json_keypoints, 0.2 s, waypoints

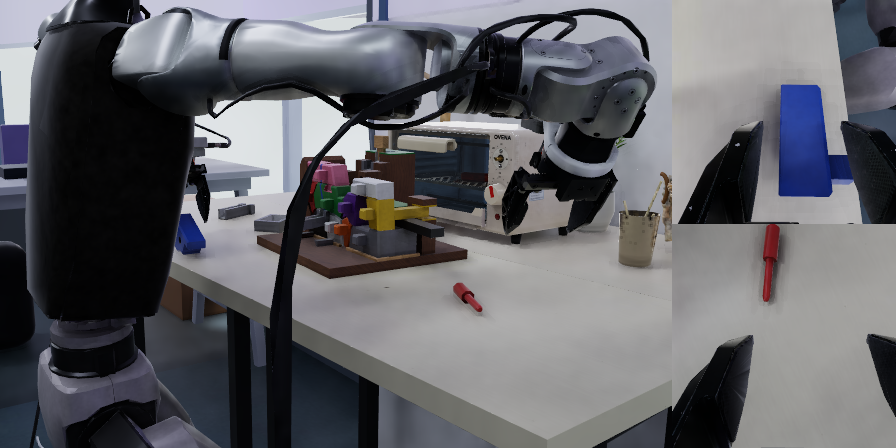R 308 -300 110, 23 56 -79, 92 -39 -1, 63. L 154 220 55, -4 -58 -81, -100 6 0, 44. Camera -232 -733 236, 55 81 -19, 83 -56 0
{"right": {"points": [280.3, -367.3, 205.7, 270.0, -283.7, 110.6, 346.7, -316.3, 110.2]}, "left": {"points": [158.5, 290.2, 152.1, 122.1, 222.1, 54.8, 186.2, 218.4, 54.6]}}

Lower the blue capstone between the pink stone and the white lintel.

{"right": {"points": [280.1, -367.3, 205.5, 269.5, -283.7, 110.3, 346.8, -316.4, 109.9]}, "left": {"points": [157.9, 282.5, 140.1, 120.9, 214.9, 42.7, 184.5, 210.9, 42.3]}}
